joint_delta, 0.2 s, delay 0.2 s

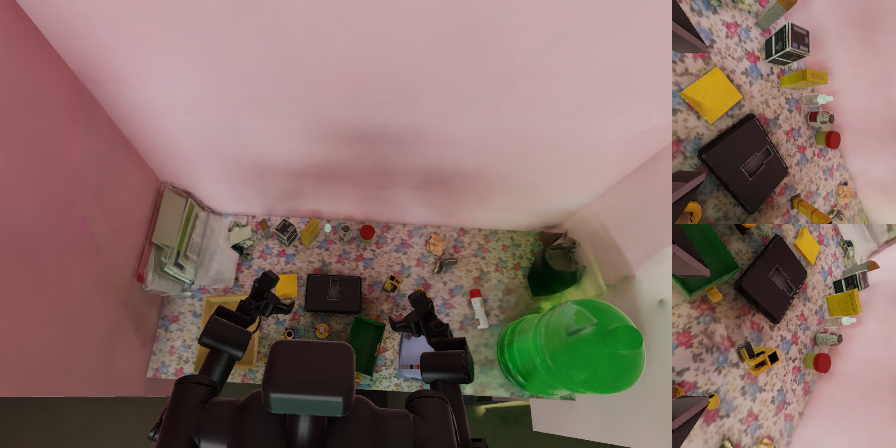R joints 28 -23 -7 -138 7 58 43, 336 -247 152, 55 39 -74, 58 -82 0, 107. L joints 15 21 -13 -138 -3 71 -23, 367 145 152, 56 -38 -73, -56 -83 0, 107. Camera 65 -43 1399, 40 2 -92, 6 -100 1

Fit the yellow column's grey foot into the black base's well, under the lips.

L495500483493496512505500
